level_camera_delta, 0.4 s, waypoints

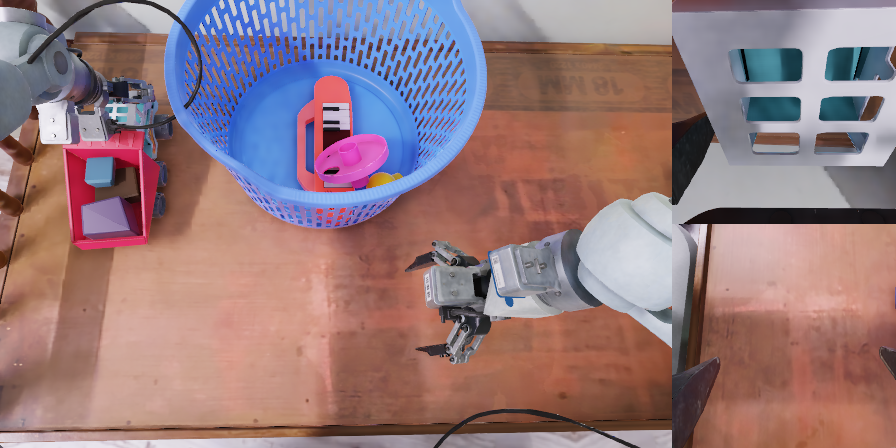R 131 644 126, -51 86 0, -9 -6 99, 101. L -335 757 517, 5 89 46, -100 6 -1, 100. Camera 865, 5 93 36, 100 -5 0

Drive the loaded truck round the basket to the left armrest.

R500500500500500500501 L497449455500500500501
